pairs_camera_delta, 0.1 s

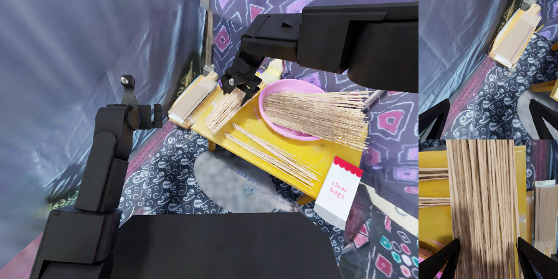R 84 -141 627, -24 59 77, -78 -59 21, 68. L -207 -77 580, -1 -20 98, 100 -1 1, 99. Base. Camera 805, 0 -50 -86

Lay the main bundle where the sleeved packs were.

R: position x=-8 y=-11 z=+13 rotation rx=+0.7 ry=-2.1 rz=-2.1 grip=-6 | L: position x=+0 y=+0 z=+0 rotation rx=+0.0 ry=-0.1 rz=+0.0 grip=+1 | base forward=+0 left=+0 turn_left=+0.1
